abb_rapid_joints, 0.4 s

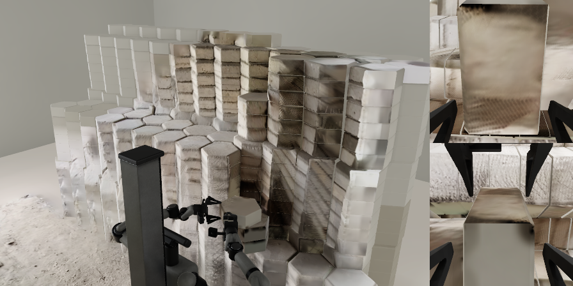R joints 50 118 113 -146 45 18 -3, 426 10 696, 68 73 0, 0 -1 100, 88. L joints 33 100 74 -134 27 -21 -10, 479 114 696, 60 -80 0, 1 0 -100, 90. Torso joints 60. Base. Camera -920 -1059 1740, 71 61 -34, 65 -76 0
T_ROB_R: MoveAbsJ [50.5,118.4,113.4,-145.9,44.6,18.0,-3.3], vmax, fine, tool0;
T_ROB_R: g_MoveTo 88.4;
T_ROB_L: MoveAbsJ [32.9,100.4,73.7,-133.9,27.2,-20.9,-9.9], vmax, fine, tool0;
T_ROB_L: g_MoveTo 89.5;
Set_torso [59.5];
Set_base [0.0,0.0,0.0];

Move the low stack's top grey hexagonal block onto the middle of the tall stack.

T_ROB_R: MoveAbsJ [47.2,122.8,110.3,-144.2,45.4,19.4,-1.1], vmax, fine, tool0;
T_ROB_R: g_MoveTo 90.0;
T_ROB_L: MoveAbsJ [32.3,105.1,72.6,-132.3,27.6,-20.1,-6.8], vmax, fine, tool0;
T_ROB_L: g_MoveTo 89.4;
